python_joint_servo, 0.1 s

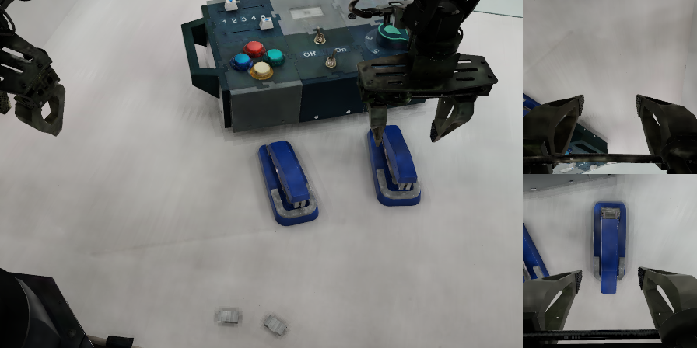R joints 27 22 17 0 51 18, 346 -99 83, -1 -1 -100, 17 -99 1, 67. L joints 15 -17 50 -8 47 40, 253 338 163, 18 -5 -98, 33 94 2, 68. Camera -104 37 567, 60 7 -80, 11 -99 0
right.servo_j([0.477, 0.378, 0.300, -0.004, 0.892, 0.307])
right.gripper.move(0.067)
left.servo_j([0.265, -0.289, 0.873, -0.145, 0.829, 0.691])
left.gripper.move(0.068)

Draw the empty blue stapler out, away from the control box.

right.servo_j([0.539, 0.255, 0.201, -0.002, 1.102, 0.313])
right.gripper.move(0.068)
